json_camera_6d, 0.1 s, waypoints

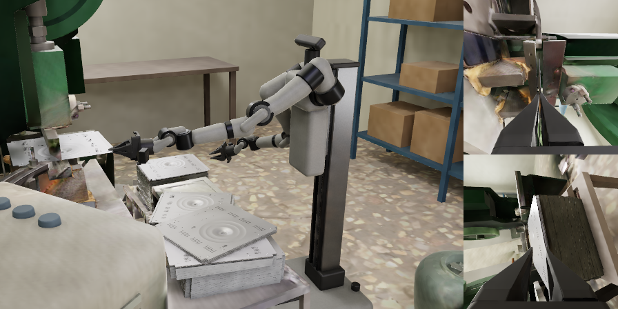R -106 7 2496, -93 23 29, 31 91 27, 21. L -397 -14 1566, -94 9 -33, 2 -95 -32, 2. Camera 695, 0 -94 -34
{"right": {"position": [-0.106, 0.007, 2.496], "rotation": [0.201, -0.336, 0.920, 0.307, 0.914, 0.267], "gripper": 0.021}, "left": {"position": [-0.397, -0.014, 1.566], "rotation": [0.346, 0.311, -0.885, 0.020, -0.946, -0.324], "gripper": 0.002}}

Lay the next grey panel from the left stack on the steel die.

{"right": {"position": [-0.106, 0.006, 2.496], "rotation": [0.204, -0.336, 0.919, 0.316, 0.912, 0.263], "gripper": 0.023}, "left": {"position": [-0.397, -0.006, 1.570], "rotation": [0.349, 0.327, -0.878, 0.016, -0.939, -0.343], "gripper": 0.016}}
